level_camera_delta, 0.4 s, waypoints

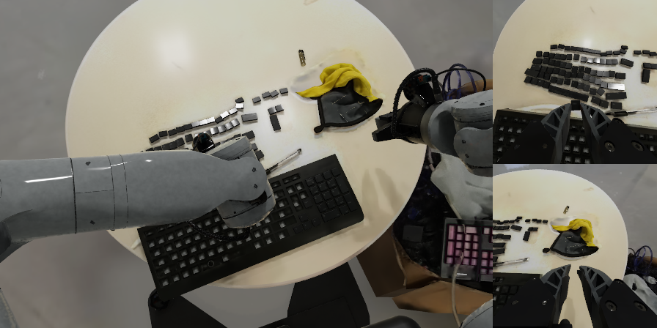R 264 686 367, -22 82 54, 93 0 38, 17. L -64 727 265, -20 91 36, 88 0 48, 13. Camera 798, 0 93 38, 100 0 0

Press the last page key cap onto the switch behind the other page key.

R500500500500500500499 L638509482502510501487
